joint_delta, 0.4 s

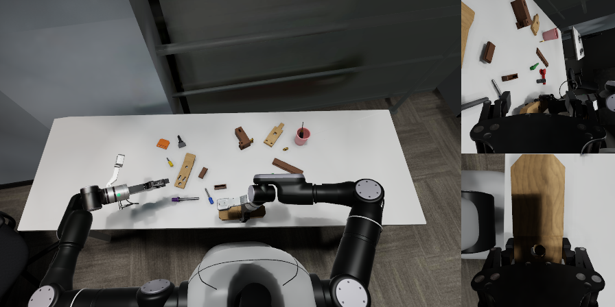R joints 84 30 -105 -109 59 56 19, 305 -5 54, -2 27 -96, 100 2 -1, 54. L joints -23 84 37 -88 -111 58 -40, 400 295 204, 31 -88 -36, -14 -41 90, 65. Camera 59 29 1159, 43 0 -90, -5 -100 -2

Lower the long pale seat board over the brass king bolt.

R504492474510511479481459 L500500500500500500500501
